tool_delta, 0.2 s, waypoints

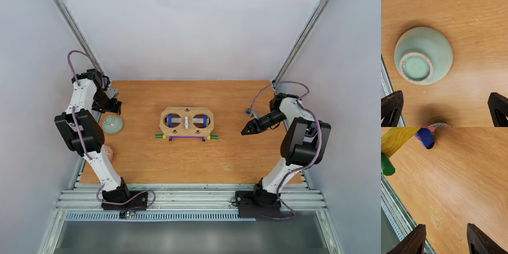R 268 729 397, -67 74 -9, 64 63 44, 39. L -409 716 511, -3 100 9, 99 4 -13, 82. Camera 858, 0 86 51, 100 0 0

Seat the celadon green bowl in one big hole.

R500500500500500500499 L497483505496495504501
